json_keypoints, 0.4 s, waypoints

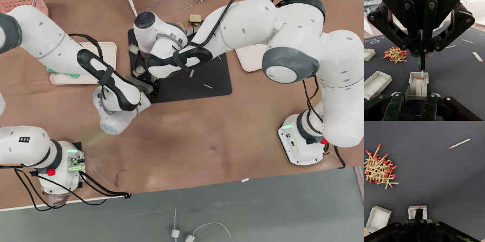R 339 73 47, 0 0 -100, -53 -85 0, 1. L 307 99 17, 74 -45 -50, -52 -85 0, 32. Camera -163 3 1040, 25 -2 -97, -11 -99 -1
{"right": {"points": [339.0, 72.5, 167.4, 344.1, 81.4, 47.4, 333.1, 63.8, 47.4]}, "left": {"points": [218.5, 153.6, 77.1, 293.5, 77.0, 17.1, 320.7, 121.5, 17.1]}}

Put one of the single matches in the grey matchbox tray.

{"right": {"points": [324.5, 83.5, 153.5, 334.5, 99.1, 33.6, 315.4, 68.8, 33.4]}, "left": {"points": [218.5, 153.5, 77.2, 293.6, 77.3, 17.0, 320.5, 121.2, 17.1]}}
